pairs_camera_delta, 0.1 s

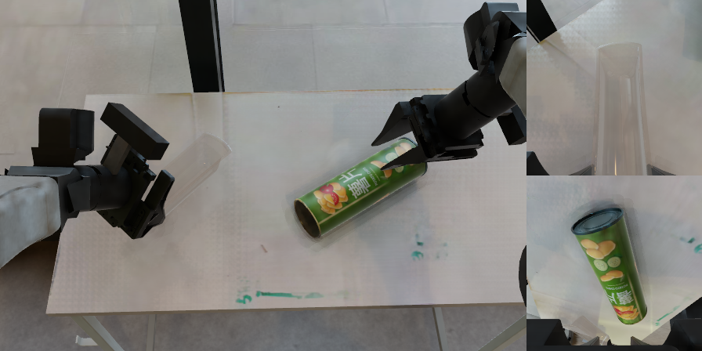R 164 -30 744, -41 41 82, 27 91 -32, 34. L -174 48 807, 45 -2 89, 73 58 -36, 54. Camera 763, 0 -52 -85

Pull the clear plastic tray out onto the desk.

R: position x=-9 y=+5 z=+2 rotation rx=+3.7 ry=+8.0 rz=-7.2 grip=+40 | L: position x=+0 y=+8 z=+10 rotation rx=-1.0 ry=-0.1 rz=-0.1 grip=-6
